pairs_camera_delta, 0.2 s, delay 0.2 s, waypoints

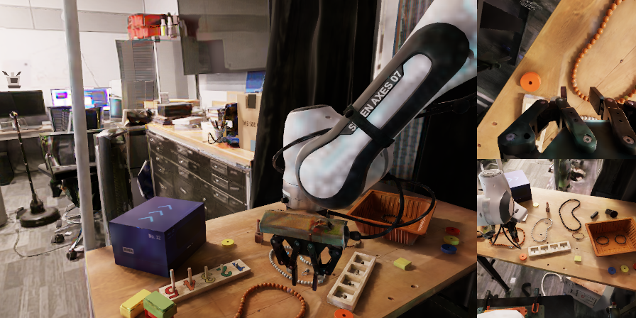R 133 244 626, 3 97 25, -91 -7 40, 32. Camera 466, -3 -97 -25

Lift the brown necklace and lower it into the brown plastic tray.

position x=-2 y=+14 z=+0 rotation rx=+0.4 ry=+0.8 rz=-0.1 grip=-1
